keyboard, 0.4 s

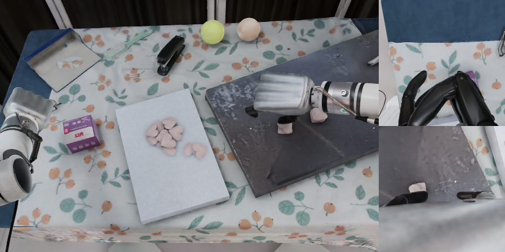R 124 660 403, -13 99 -2, -96 -12 24, 44, tips -14 92 126, -24 130 141, -27 82 85, -45 82 84, -55 84 62. L -387 635 366, -12 99 -13, 6 13 99, 52, tips 31 87 124, 48 130 135, 39 81 78, 58 80 75, 65 81 53. Camera 740, -6 86 51, 100 7 0

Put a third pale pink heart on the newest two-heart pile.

R> a58 f2 s7 i3 q4 j2 x1 L> z3
